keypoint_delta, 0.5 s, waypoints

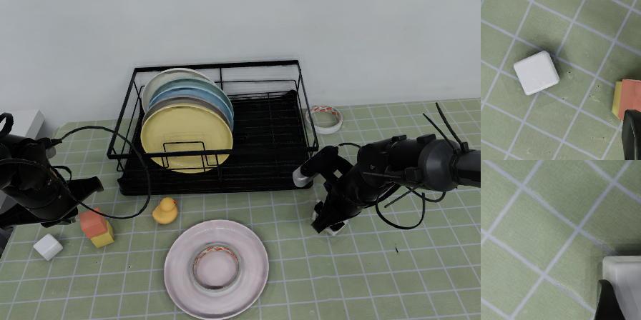R 145 567 352, -18 96 21, 75 0 66, 43. L -313 491 313, -15 96 26, 87 1 49, 0. Camera 599, -3 75 66, 100 4 0

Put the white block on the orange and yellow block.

R459452480533500531468500473 L465464513539501499505500507
